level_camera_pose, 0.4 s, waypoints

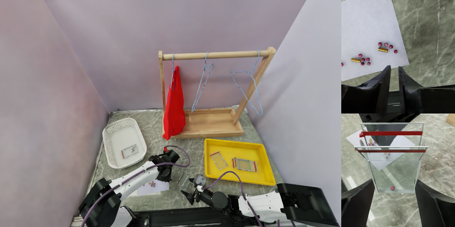R 55 784 193, -80 19 56, 57 -1 82, 66. L -60 826 240, 2 97 25, 99 2 -16, 12. Camera 893, -2 75 66, 100 3 0
R514696298420519556557499582066 L485707310502597525599502484012

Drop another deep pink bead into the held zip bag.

R514696298420519557557499582054 L485713310502598521599501487012
